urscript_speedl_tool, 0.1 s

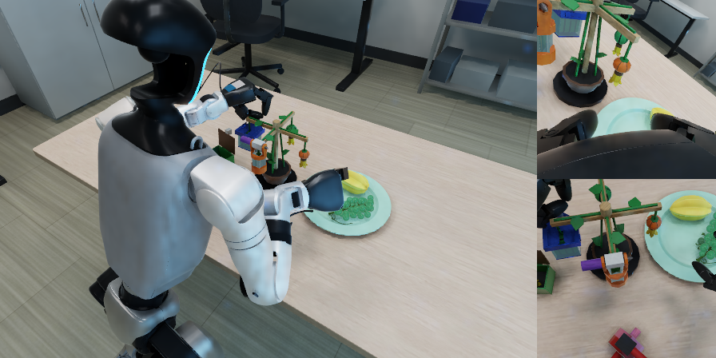R 118 545 586, -5 42 91, 92 -34 20, 50, tips -36 53 135, -38 111 127, -59 42 53. L -18 512 810, 61 79 -6, 78 -58 22, 0, tips 22 82 114, 22 89 117, 54 44 49. Camera 694, 0 68 73, 100 0 0

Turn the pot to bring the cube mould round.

speedl(in_tool([0.000, 0.000, 0.000, 0.00, 0.00, 0.00]), a=5) # right
rq_move(105) # right
set_thumb([0.000, 0.000, 0.000]) # right
set_index([0.000, 0.000, 0.000]) # right
set_middle([0.000, 0.000, 0.000]) # right
speedl(in_tool([0.000, 0.000, 0.000, 0.02, -0.03, 0.00]), a=5) # left
rq_move(255) # left
set_thumb([0.000, 0.000, 0.000]) # left
set_index([0.000, 0.000, 0.000]) # left
set_middle([0.000, 0.000, 0.000]) # left
